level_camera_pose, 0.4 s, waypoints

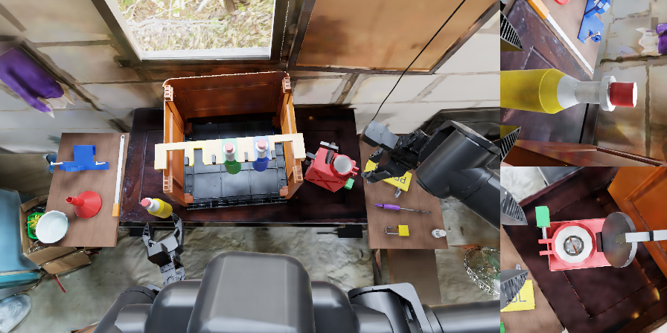R 353 796 227, -15 98 9, 50 0 86, 49. L -315 959 93, -38 35 85, 91 1 41, 80. Camera 1049, -1 96 28, 100 1 0
R588699307485598509550500586049 L421740273462535585591501541080

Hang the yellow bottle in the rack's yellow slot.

R601712299489599497539507592050 L418743284462535585591501541080
